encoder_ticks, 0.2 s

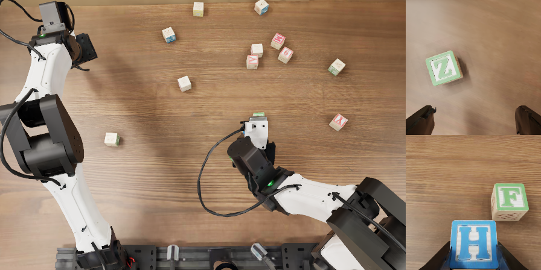R joints 43 91 27 18 31 28, 305 -85 45, 78 2 -63, 3 -100 0, 29. L joints 12 131 105 -35 -7 -10, 542 385 75, 46 21 -86, 41 -91 0, 58. Camera 25 27 895, 32 1 -95, -1 -100 -1
2539,3087,2350,2251,2403,2372,29,2182,3534,3239,1654,1971,1931,58

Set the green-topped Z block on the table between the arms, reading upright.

2539,3123,2342,2284,2403,2372,0,2181,3571,3312,1600,1903,1821,59
